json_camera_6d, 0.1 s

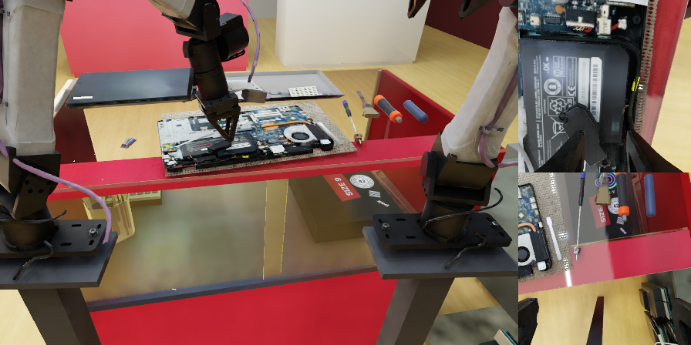R 323 -291 657, -4 47 88, 100 0 4, 90. L -68 -84 762, 21 80 56, 36 47 -81, 27. Camera 417, 2 -83 -55
{"right": {"position": [0.323, -0.291, 0.657], "rotation": [-0.020, -0.882, 0.472, 0.999, 0.000, 0.041], "gripper": 0.090}, "left": {"position": [-0.068, -0.084, 0.762], "rotation": [0.911, -0.371, 0.183, 0.355, 0.475, -0.805], "gripper": 0.027}}

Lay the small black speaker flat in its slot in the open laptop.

{"right": {"position": [0.323, -0.291, 0.657], "rotation": [-0.020, -0.882, 0.472, 0.999, 0.000, 0.041], "gripper": 0.090}, "left": {"position": [-0.073, -0.094, 0.767], "rotation": [0.835, -0.471, 0.284, 0.509, 0.466, -0.723], "gripper": 0.043}}
